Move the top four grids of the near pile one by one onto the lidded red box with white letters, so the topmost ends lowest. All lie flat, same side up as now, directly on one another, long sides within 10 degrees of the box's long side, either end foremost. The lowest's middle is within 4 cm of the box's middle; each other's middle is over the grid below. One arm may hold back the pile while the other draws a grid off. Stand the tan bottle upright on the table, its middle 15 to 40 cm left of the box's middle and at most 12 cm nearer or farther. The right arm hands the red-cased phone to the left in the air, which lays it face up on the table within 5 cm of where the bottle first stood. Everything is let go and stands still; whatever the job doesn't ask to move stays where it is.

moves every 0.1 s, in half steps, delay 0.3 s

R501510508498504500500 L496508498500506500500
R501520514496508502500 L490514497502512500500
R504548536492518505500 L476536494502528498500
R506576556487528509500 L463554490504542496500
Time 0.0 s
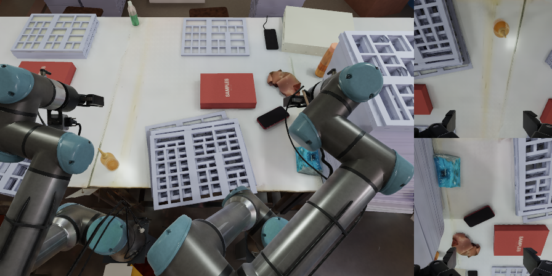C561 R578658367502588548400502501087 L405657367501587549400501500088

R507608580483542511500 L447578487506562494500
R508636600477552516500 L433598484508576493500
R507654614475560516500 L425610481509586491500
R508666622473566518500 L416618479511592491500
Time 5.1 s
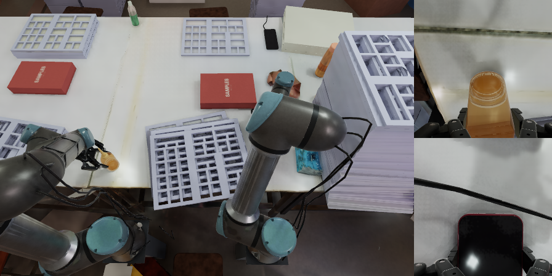C561 R582766421500600500449500586079 L391748356564576499500500600060

hold
hold
hold
R498488500 L498486500
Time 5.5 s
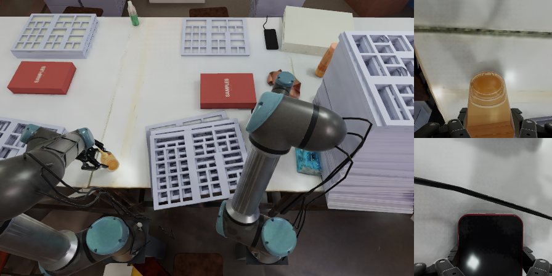C561 R582766421500600500449500586079 L391748356565576499500500600060

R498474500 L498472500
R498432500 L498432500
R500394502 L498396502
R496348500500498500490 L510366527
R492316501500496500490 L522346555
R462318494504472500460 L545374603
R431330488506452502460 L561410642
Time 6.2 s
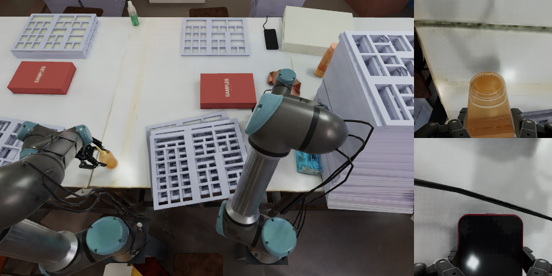C561 R582760421500600500449500586079 L391741356565576499500501600059

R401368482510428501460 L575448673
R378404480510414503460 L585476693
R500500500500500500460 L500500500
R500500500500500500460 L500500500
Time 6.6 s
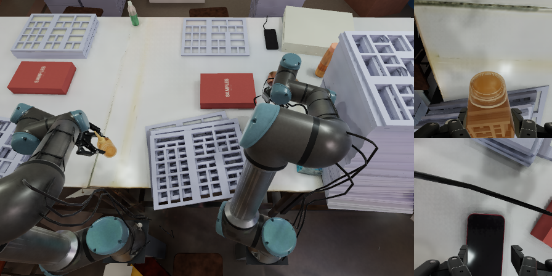C561 R579740420500600501442499581057 L395726366564577499500501600059

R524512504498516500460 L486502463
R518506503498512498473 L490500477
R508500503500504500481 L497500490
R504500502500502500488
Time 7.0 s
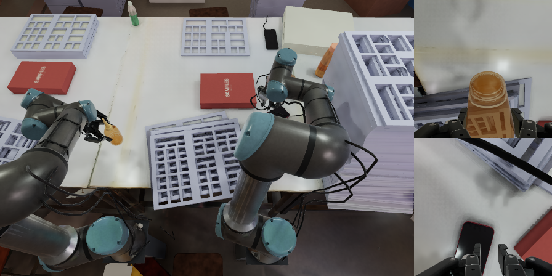C561 R572733419499600503430497571022 L400725376564576499500500600059

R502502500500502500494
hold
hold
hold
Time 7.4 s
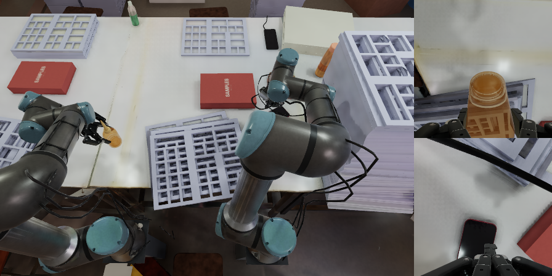C561 R574734420499600503432497573000 L399725374564576499500500600059

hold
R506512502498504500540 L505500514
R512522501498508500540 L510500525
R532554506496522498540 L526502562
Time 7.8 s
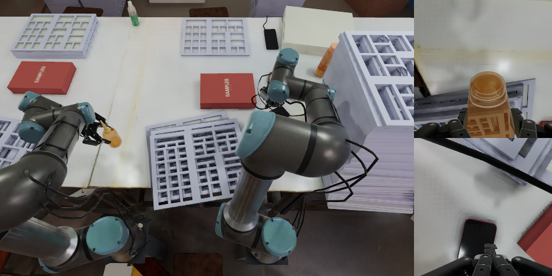C561 R574734420499600503432497574000 L399725374565576499500500600059

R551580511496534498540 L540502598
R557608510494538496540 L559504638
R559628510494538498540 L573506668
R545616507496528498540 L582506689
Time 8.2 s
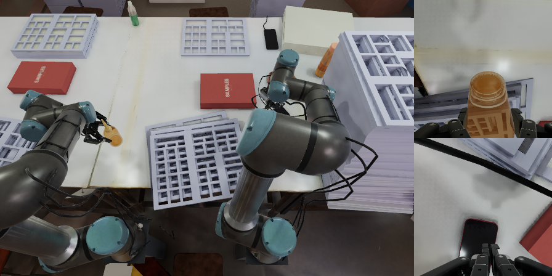C561 R576737420499600502435498576013 L400725377564577499500500600059

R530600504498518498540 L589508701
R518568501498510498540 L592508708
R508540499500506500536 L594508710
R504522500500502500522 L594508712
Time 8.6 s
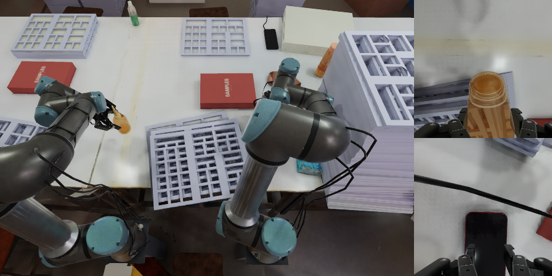C561 R582750422500600500447500585046 L407725395564577499500500600059

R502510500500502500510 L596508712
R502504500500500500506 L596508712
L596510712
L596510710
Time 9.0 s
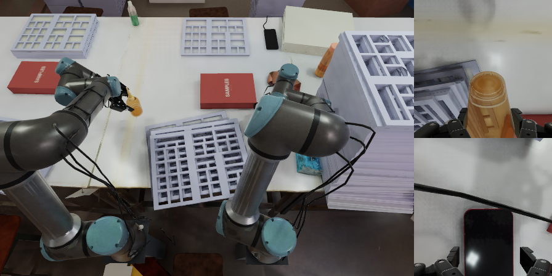C561 R584756422500600500450500587082 L418726420564577499500500600059

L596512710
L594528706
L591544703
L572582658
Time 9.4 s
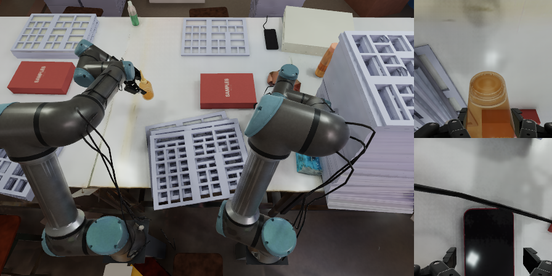C561 R584757422500600500450500587087 L429727446564577500500500600059

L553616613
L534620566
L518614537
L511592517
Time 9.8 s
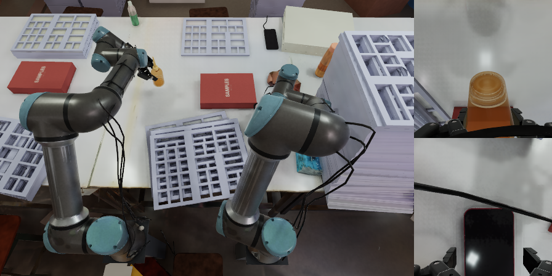C561 R584757422500600500450500587087 L439732469564577500500500600059

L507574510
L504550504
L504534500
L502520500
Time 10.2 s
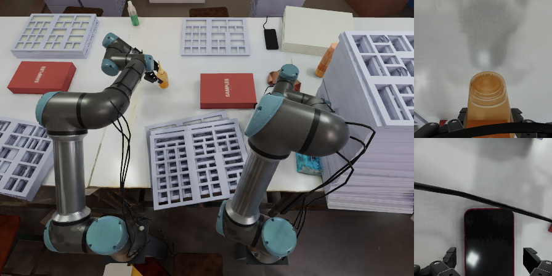C561 R584757422500600500450500587087 L442746475564577500500500600059

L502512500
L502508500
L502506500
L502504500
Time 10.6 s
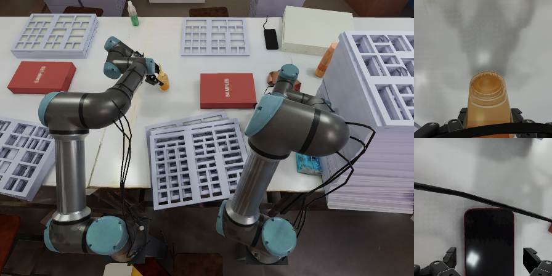C561 R584757421500600500450500587087 L442749475564577500500500600059

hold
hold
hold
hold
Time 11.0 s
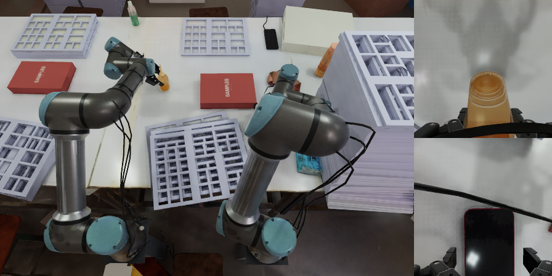C561 R584757421500600500450500587087 L442750475564577499500500600059

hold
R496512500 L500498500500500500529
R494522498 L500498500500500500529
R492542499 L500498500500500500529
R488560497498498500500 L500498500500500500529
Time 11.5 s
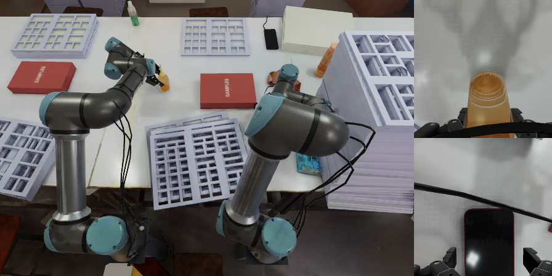C561 R584757422500600500450500587087 L442750475564576499500501600059

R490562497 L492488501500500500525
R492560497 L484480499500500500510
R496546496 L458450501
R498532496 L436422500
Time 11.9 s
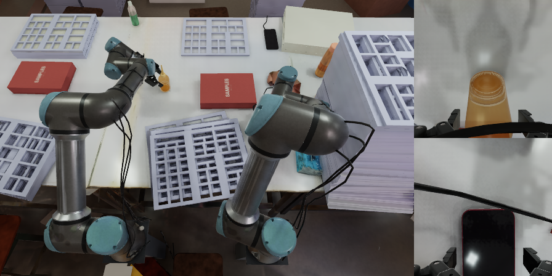C561 R583760422501600500450500587087 L442750475564576499500501600083

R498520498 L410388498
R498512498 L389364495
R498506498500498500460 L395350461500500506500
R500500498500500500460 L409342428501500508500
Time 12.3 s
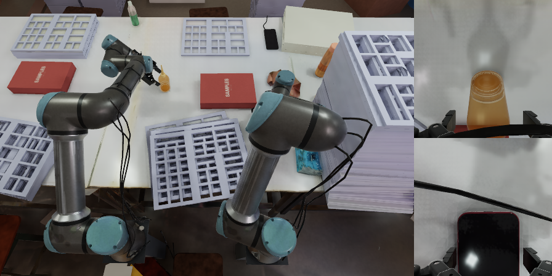C561 R583766422500600500450500587087 L438745475564576499500501600088

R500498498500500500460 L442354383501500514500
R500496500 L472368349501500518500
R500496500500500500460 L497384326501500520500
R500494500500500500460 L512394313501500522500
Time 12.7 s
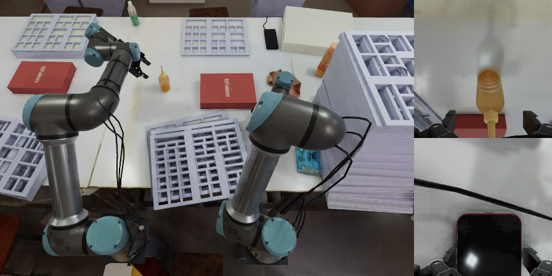C561 R582767421500600500449501586084 L427728472563577499500501600088

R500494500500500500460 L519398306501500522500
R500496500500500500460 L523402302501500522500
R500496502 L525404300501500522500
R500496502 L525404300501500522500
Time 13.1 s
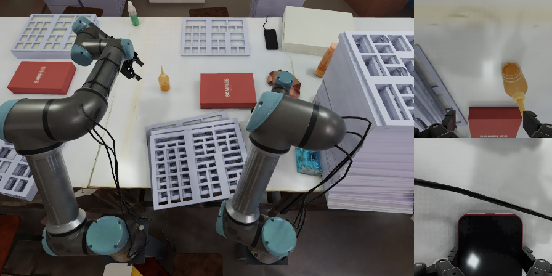C561 R582767421500600499449501586079 L425713453557582499500500600088

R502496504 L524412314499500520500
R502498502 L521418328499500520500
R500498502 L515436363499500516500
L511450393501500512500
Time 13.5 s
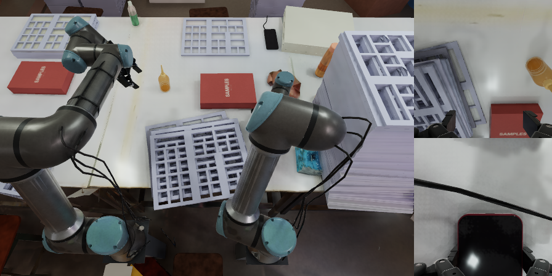C561 R582767421500600499449501586079 L428701429549587500500500600088

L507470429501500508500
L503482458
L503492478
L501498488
